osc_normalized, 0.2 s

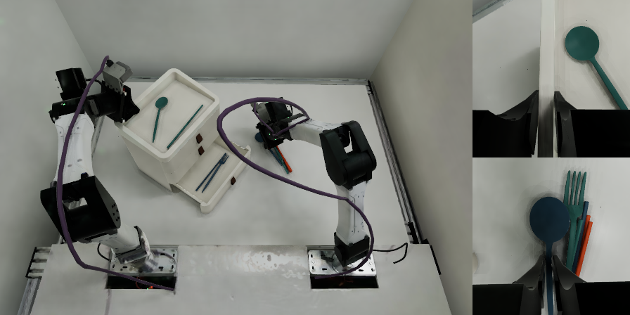R 425 -95 21, 43 27 -86, 52 -85 -1, 6. L 392 335 267, 71 -48 -51, -55 -83 1, 16. Camera -182 37 964, 50 -1 -87, 0 -100 2

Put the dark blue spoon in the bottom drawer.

[-0.028, -0.019, 0.125, -0.004, 0.006, -0.101, 1.00, 0.000, 0.000, 0.000, 0.000, 0.000, 0.000, 1.00]
